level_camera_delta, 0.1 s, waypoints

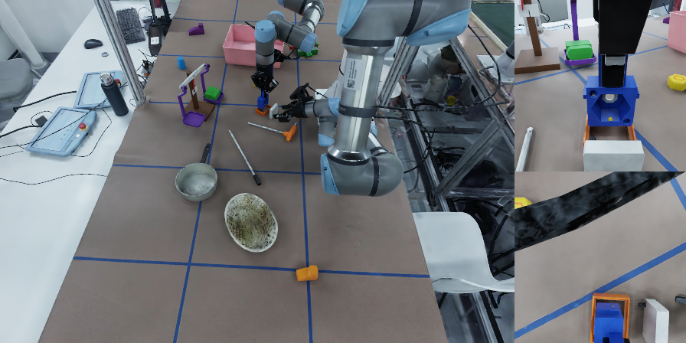R 33 911 1104, 1 100 0, 84 -1 -54, 13. L 101 977 1058, -70 53 47, 56 0 83, 71. Camera 1015, 0 81 59, 100 0 0

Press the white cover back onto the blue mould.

R500500499500501500487 L483510510500499499460
